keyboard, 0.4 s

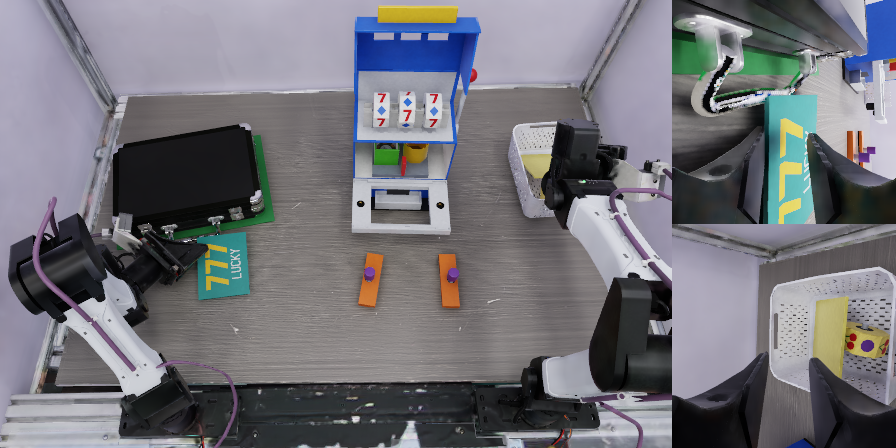R 424 777 569, 68 46 58, 3 76 -65, 30. L -300 943 479, 51 27 82, 47 -88 -1, 31. Camera 970, -2 87 49, 100 2 0

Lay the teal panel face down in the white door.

L> a1 r2 x6
